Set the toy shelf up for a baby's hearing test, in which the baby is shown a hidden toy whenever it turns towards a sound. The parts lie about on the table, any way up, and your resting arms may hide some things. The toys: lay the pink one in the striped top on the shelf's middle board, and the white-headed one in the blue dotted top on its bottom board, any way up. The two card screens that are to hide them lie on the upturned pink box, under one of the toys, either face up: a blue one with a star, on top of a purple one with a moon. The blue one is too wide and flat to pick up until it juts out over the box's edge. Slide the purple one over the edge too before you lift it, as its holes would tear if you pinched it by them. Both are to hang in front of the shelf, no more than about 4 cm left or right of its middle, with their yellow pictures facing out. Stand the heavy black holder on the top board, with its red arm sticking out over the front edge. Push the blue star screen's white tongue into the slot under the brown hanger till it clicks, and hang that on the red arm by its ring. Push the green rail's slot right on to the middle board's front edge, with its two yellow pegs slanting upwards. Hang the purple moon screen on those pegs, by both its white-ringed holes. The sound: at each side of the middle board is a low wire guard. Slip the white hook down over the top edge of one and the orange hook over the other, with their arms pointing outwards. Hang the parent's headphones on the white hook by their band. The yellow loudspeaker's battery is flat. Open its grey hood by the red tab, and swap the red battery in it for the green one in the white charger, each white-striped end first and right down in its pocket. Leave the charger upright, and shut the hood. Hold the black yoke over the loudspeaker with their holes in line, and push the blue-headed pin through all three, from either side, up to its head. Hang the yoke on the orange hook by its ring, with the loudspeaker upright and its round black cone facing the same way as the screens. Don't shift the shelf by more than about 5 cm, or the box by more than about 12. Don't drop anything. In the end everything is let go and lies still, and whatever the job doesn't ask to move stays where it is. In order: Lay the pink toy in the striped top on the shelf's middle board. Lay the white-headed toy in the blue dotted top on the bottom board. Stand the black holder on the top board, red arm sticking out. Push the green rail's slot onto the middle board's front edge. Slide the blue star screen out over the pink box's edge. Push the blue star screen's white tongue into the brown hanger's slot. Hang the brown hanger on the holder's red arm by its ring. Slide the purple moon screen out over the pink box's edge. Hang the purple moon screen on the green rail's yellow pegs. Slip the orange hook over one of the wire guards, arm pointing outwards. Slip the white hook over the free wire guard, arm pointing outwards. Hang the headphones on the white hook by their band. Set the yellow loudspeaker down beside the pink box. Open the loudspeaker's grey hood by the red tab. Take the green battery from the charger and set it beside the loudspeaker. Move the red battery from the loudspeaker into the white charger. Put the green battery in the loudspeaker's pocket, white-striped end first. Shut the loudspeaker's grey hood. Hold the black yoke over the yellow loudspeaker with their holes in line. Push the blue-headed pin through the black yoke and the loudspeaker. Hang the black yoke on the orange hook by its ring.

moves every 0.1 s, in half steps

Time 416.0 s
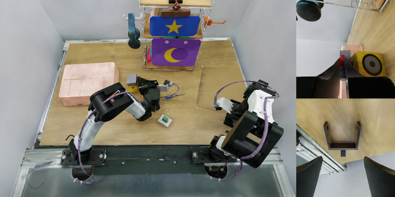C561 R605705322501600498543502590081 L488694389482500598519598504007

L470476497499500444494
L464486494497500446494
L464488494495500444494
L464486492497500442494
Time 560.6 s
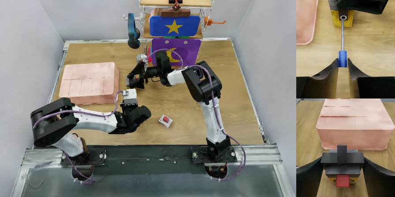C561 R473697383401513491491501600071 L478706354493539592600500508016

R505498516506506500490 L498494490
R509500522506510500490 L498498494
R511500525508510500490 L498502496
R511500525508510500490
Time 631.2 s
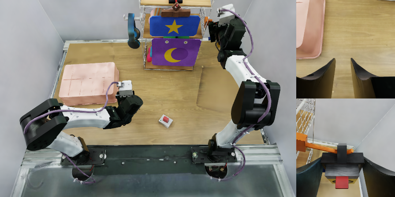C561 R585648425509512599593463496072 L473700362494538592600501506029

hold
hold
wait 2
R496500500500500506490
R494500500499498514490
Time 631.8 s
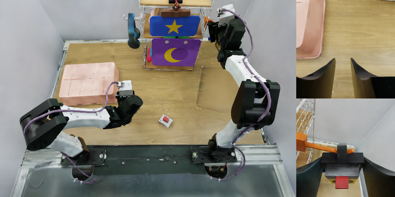C561 R585648426509513599593464496072 L473700362494538592600501506029

R492500500501498520490
R490500502501498522490
R492500500501500524490
R494500500501500524490
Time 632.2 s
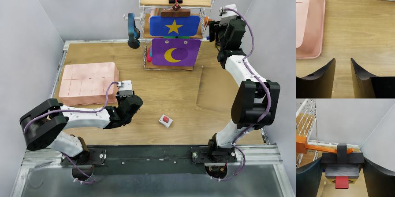C561 R584648426509513599596474494072 L473700362494538592600501506029

R494500500501500526490
R492500500501498526490
R492500500501498526490
R490500500501498526490
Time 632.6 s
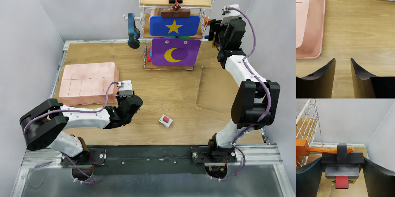C561 R583648426509513599599485493072 L473700362494538592600501506029

R488500501501498526490
R488498501501496526490
R490498500499496520490
R494498500499496512490
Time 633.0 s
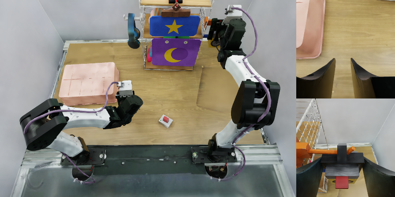C561 R582648426508512599600495493072 L473700362494538592600501506029

R494502500498496506490
R496506500
R496506500
R498506500
R498506500
R498506500
R498504500
R498504500
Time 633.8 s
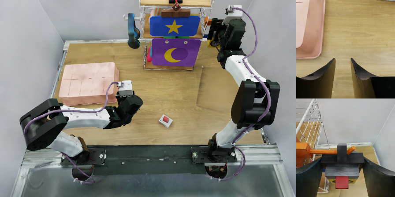C561 R582648426507513599600496493072 L473700362494538592600501506029

R498504498
R498504500
hold
hold
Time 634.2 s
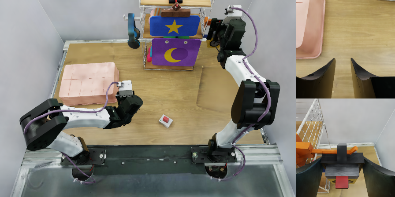C561 R581649426506513599600497495072 L473700362494538592600501506029

R502504498
hold
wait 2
R502502498498500502514
R502502498498502502511
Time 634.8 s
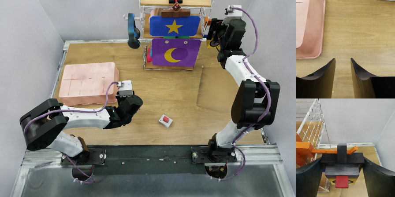C561 R581649426505513599600497495076 L473700362494538592600501506029

R502502498498502500511
hold
hold
hold
hold
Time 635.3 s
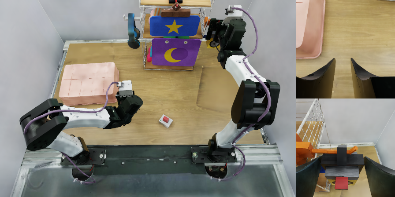C561 R581649426505513599600498495081 L473700362494538592600501506029

hold
hold
hold
hold
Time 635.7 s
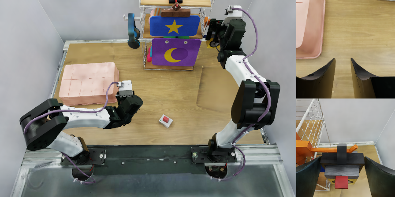C561 R581649426505514599600498495081 L473700362494538592600501506029

hold
R500496500
R500496500
R500496500
R498496500
R500496500
R500496500
R500496500
R498496500
R497478484504500500500
R498462466508500500500
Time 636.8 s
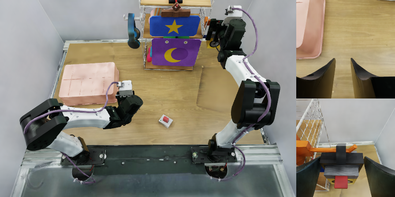C561 R581649426506514599600498494081 L473700362494538592600501506029

R498460454506500500500
R497470444
R493494436
R493516438492498502500
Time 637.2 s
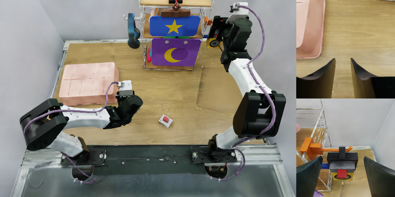C561 R581639418506507600600497494081 L473700362494538592600501506029

R494530450488500501500
R494536456488500501500
R492542462488498501500
R494550464486500501500
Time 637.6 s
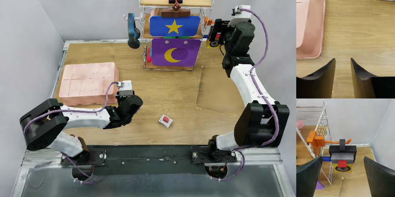C561 R580638412506507600600497494081 L473700362494538592600501506029

R496544468488500501500
R495540472490500502500
R495538474490500502500
R495540476490500502500
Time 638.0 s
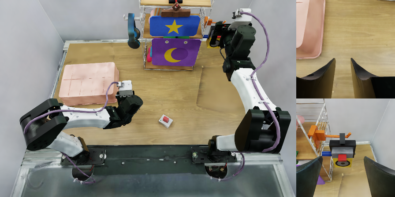C561 R580638408506508599600497494081 L473700362494538592600501506029

R493540476490498502500
R493540480490498502500
R493540486490498502500
R494538492490498502500
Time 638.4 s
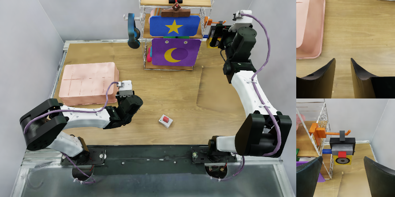C561 R580638406507508599600497494081 L473700362494538592600501506029

R494540494490498502500
R494540494490498502500
R494540494490498502500
R494534496490498502500
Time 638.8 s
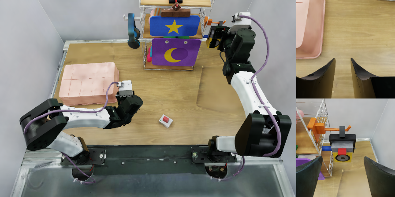C561 R580642405507511599600497494081 L473700362494538592600501506029

R494520498
R496506500
hold
hold
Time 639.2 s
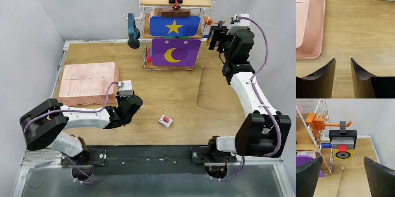C561 R580643405506513599600497494081 L473700362494538592600501506029

hold
hold
hold
hold
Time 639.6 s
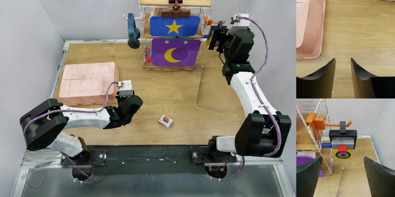C561 R580643405506514599600497494081 L473700362494538592600501506029

hold
hold
hold
hold
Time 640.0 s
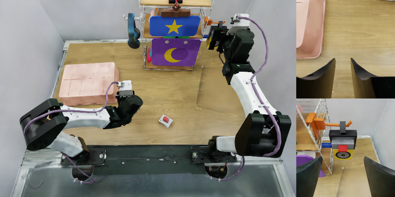C561 R580643405506514599600497494081 L473700362494538592600501506029

hold
hold
hold
hold
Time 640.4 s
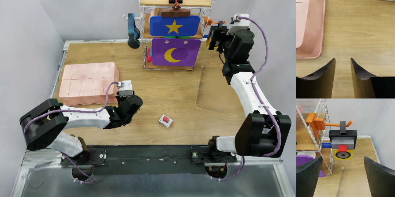C561 R580643405506514599600497494081 L473700362494538592600501506029

done
